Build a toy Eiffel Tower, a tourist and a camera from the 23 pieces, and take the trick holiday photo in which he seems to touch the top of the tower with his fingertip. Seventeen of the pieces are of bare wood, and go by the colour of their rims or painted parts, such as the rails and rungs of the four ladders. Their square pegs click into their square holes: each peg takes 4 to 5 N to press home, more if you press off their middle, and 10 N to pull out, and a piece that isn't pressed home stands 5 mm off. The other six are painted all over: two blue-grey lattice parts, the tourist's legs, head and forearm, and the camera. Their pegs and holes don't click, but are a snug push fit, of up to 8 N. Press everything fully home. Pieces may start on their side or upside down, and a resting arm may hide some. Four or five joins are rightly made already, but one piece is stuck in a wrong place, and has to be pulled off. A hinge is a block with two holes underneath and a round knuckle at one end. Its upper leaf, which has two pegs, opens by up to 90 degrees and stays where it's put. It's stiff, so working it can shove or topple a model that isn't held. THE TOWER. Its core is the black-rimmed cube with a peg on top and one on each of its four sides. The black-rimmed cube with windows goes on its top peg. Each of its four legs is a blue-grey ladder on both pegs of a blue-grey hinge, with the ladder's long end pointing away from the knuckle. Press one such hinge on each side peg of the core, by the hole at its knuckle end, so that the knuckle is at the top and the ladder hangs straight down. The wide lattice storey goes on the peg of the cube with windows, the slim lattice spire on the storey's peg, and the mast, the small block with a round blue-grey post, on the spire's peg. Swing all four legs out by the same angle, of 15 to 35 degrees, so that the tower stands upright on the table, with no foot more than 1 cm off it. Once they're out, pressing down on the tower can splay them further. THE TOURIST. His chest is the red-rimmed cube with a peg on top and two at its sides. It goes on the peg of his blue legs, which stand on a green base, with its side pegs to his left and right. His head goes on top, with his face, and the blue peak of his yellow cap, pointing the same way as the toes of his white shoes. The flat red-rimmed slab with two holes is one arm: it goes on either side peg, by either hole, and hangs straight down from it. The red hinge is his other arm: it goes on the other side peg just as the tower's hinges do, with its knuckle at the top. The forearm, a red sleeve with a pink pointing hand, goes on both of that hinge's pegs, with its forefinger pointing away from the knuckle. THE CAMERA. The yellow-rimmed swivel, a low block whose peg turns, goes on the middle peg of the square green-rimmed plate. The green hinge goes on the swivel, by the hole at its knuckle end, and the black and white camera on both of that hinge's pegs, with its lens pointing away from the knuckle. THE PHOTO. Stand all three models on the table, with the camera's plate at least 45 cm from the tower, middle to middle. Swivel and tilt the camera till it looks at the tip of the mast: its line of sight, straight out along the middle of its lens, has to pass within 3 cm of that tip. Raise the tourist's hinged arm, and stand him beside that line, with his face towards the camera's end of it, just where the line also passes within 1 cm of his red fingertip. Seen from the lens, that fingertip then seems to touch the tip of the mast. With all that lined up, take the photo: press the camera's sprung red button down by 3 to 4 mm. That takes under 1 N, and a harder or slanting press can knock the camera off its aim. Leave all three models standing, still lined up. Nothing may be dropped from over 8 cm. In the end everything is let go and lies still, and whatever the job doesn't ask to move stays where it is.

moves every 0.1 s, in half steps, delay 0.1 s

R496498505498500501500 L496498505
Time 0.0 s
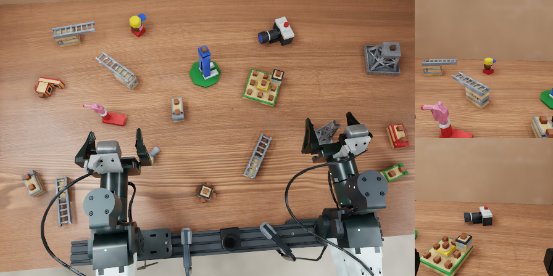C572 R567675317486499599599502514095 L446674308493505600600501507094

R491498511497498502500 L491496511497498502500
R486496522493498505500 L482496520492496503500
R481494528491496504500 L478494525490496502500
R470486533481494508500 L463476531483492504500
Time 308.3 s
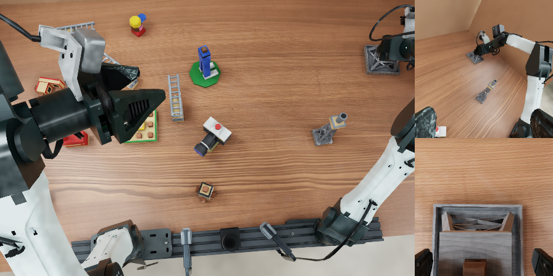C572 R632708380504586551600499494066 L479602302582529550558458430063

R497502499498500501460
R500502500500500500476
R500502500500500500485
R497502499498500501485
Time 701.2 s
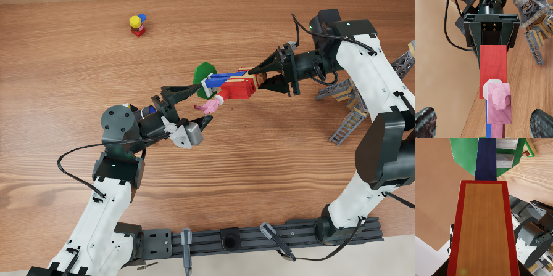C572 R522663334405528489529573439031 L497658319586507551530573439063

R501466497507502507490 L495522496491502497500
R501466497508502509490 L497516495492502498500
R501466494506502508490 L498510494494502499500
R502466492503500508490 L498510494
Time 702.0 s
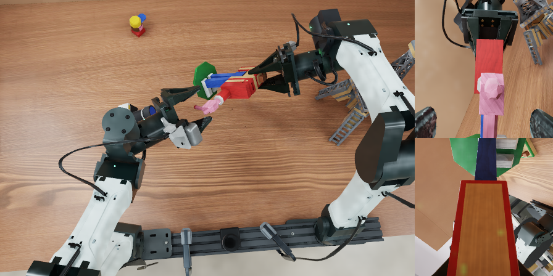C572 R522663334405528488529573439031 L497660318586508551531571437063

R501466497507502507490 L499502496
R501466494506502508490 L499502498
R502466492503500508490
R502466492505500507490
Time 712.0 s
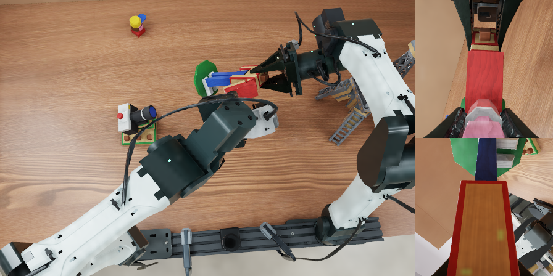C572 R523661334404527490528574439031 L513650316528557577529571436020

R499488503 L507502500493476517490
R498486504503500505490 L507502500493476517490
R497486502 L508502502493476517490
R498488504 L508502502493476517490
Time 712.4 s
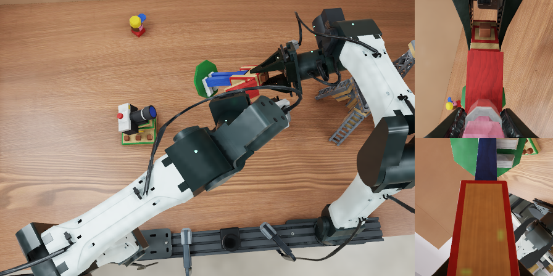C572 R523661334404527490528574439031 L515649316513563576529571436020

R499488503 L508500502493476517490
R499488503 L509500503493476517490
R498488504503500505490 L509502503494478516490
R497488502 L509502503495480513490
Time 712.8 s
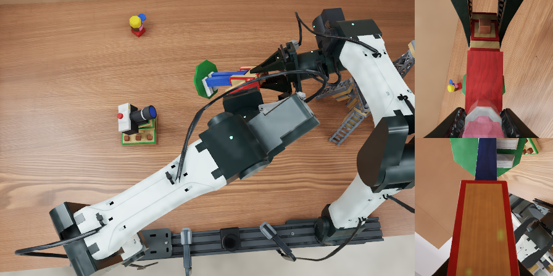C572 R523661334404527490528574439031 L517648315498568574529571436020

R497488502 L508504504497484509490
R499488503 L507504503497488507490
R499488503 L504506502498494504490
R499488503 L503506501
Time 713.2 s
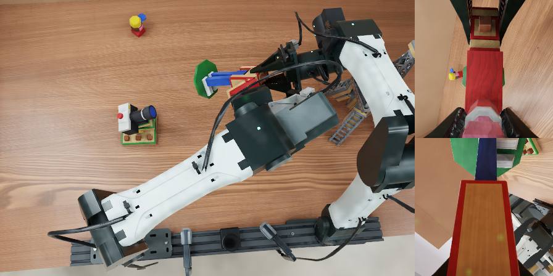C572 R523661334404527490528575439031 L518648315490568572530571437020

R498488501 L500506500
R498488501 L500506500
R498488501 L500506500
R498488501 L500506500
R498488501 L500506500
R498488501 L501506502
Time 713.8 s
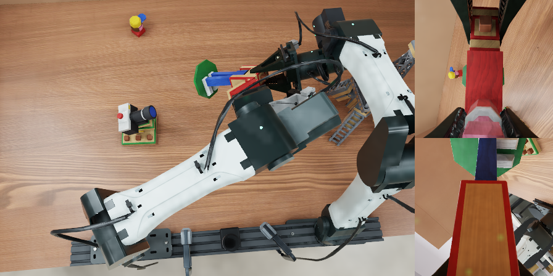C572 R523661334404527490527575439031 L518648315489568572530571437020

R498488501 L501506502
R498488501 L500506500
R498488501 L500506500
R498488501 L500506500
R498488501 L500506500
R498488501 L500506500
R499490503 L500508500
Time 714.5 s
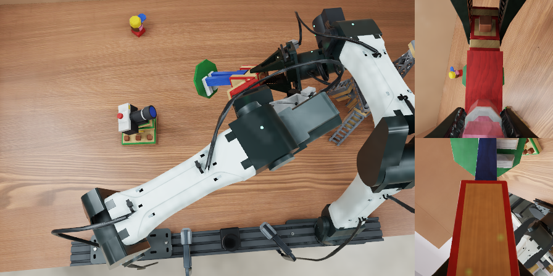C572 R522660334404527490527575439031 L518647315489568572530572437020

R498490501 L500508500
R498492501 L500508500
R498492501 L500508500
R500496500 L500504500498500501490
R500500500500500500490 L500500500
L500500500500500500540
L500500500500500500540
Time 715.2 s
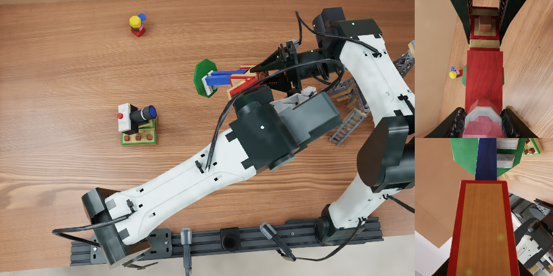C572 R522660334404525490526575440031 L518647315488568572529572437036

R502504499 L501498502501500497540
R502512499 L501496502502500496530
R502512499 L503496501502500496520
R502512499 L501496502502500496506
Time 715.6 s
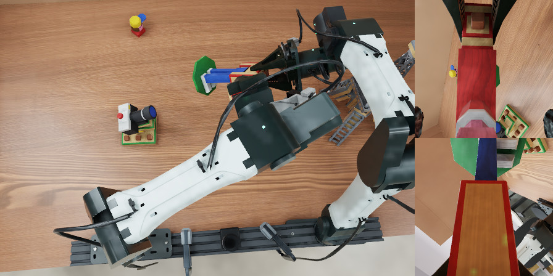C572 R522659334403524490525576441031 L518648315488568572529572437088

R502512499 L501496502
R502512499 L501496502
R502512499 L501496502
R502512499 L505486489
R502512499 L506474477
R502512499 L509458464503498491500
R503512501 L519442457506496481500
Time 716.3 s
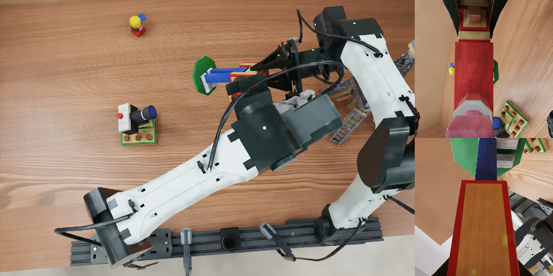C572 R522658334403524490525577441031 L518645311488569571528571435088

R503514501497500495490 L522450472503488466500
R503514501497500495490 L523464491499480457500
R502514499 L524476500495476450500
R500514500 L523480501492476450500
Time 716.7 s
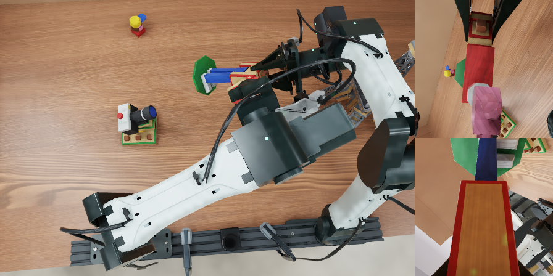C572 R522658334403524490525577441031 L521640309495571571542566438088

R502514499 L523478501492476447500
R502514499497500495490 L526474502492476447500
R502514499497500495490 L526472499490476446500
R502514499497500495490 L527468501490476446500
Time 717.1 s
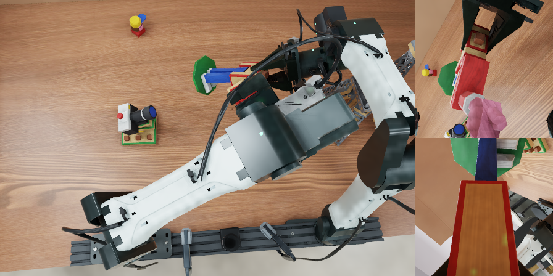C572 R522658334403524490525577441031 L524638309504574568563551441088

R497516495500496493490 L529470499488476445500
R489516491505494489490 L530470498488478448500
R483518485513488486490 L528468498488478448500
R476520480517484483490 L527464501487478446500
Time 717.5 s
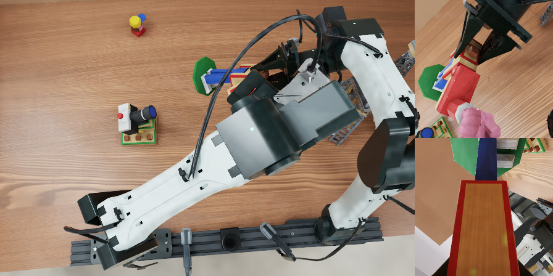C572 R521659333404526488528577443031 L529634309516575564581527448088

R473522475527478479490 L507470517487476450500
R472526473533476477490 L487472534488474455500
R475528474533476477490 L463480548493478469500
R480530475531476478490 L448486551497482478500
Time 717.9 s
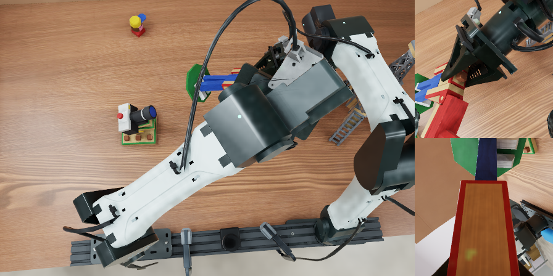C572 R517660329408534483538581456031 L528632315522574564590509458088

R482528478530478480490 L439490549499486484500
R485528479530478480490 L434490546501490487500
R485528479528478481490 L432490542502492489500
R488526479528478481490 L431492541504494492500
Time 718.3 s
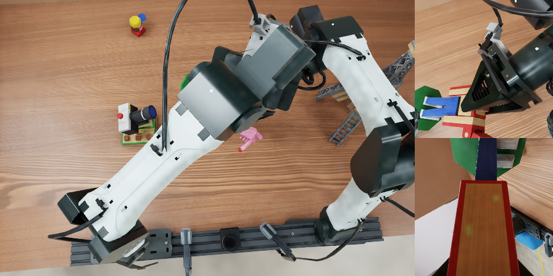C572 R514663325412543478548583471031 L518634326519573565595503469088

R488526479528476481490 L429492537505496494500
R489524481528476481490 L426494534507496495500
R489526481529476482490 L427494531507498495500
R492528481527476483490 L424492528507498495500
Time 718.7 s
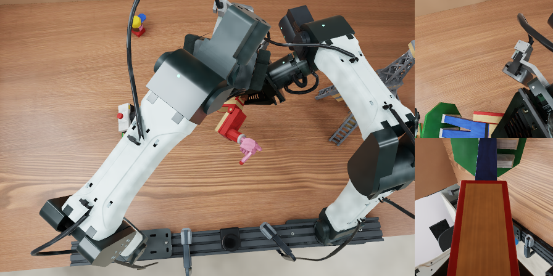C572 R511665322417550474554583487031 L506636335516572568597500476088

R494528480526476482490 L425494525507498495500
R494526480526474482490 L424494524508498497500
R495524482527474483490 L425494518508498497500
R493526483527474483490 L423496515509498499500
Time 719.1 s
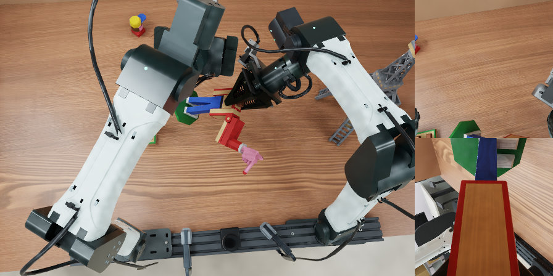C572 R510667318423557471559581503031 L492638342513570570599499483088

R496528483527474483490 L421496513510498498500
R496526483527474483490 L421496509512498499500
R499524484527474483490 L420496504512498499500
R499524484527474483490 L423496502510498500500
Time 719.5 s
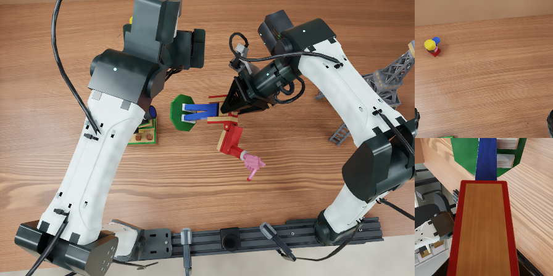C572 R508670315430564469561576522031 L475640347507567574600499492088

R500524486527472483490 L423496497510498500500
R500522486527472483490 L423498495511498502500
R501522487527472483490 L425498494511498502500
R504522492521480485490 L453492491511502502500
